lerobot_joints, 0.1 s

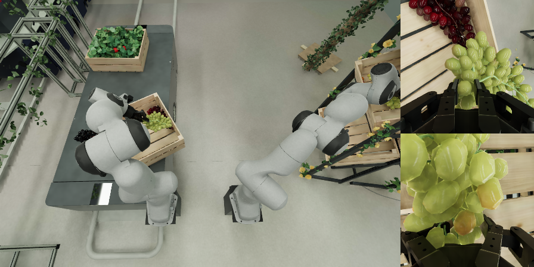R joints -48 45 -16 -60 -27 141 -71, 427 -1041 376, -4 -75 -66, -22 -63 74, 46. L joints 11 -3 16 -136 -33 114 -1, 427 348 215, 3 -56 -83, 3 -83 56, 22. Camera -183 26 1204, 46 -1 -89, -2 -100 0
{"right_j1.pos": -48.1, "right_j2.pos": 44.9, "right_j3.pos": -15.6, "right_j4.pos": -59.8, "right_j5.pos": -27.2, "right_j6.pos": 141.4, "right_j7.pos": -70.8, "right_grip.pos": 54, "left_j1.pos": 11.1, "left_j2.pos": -2.6, "left_j3.pos": 16.2, "left_j4.pos": -136.2, "left_j5.pos": -33.5, "left_j6.pos": 114.2, "left_j7.pos": -1.0, "left_grip.pos": 26}

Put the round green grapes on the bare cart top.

{"right_j1.pos": -48.0, "right_j2.pos": 44.9, "right_j3.pos": -15.7, "right_j4.pos": -59.8, "right_j5.pos": -27.2, "right_j6.pos": 141.4, "right_j7.pos": -70.8, "right_grip.pos": 100, "left_j1.pos": 10.8, "left_j2.pos": 1.8, "left_j3.pos": 16.1, "left_j4.pos": -132.0, "left_j5.pos": -37.8, "left_j6.pos": 115.9, "left_j7.pos": -3.6, "left_grip.pos": 0}
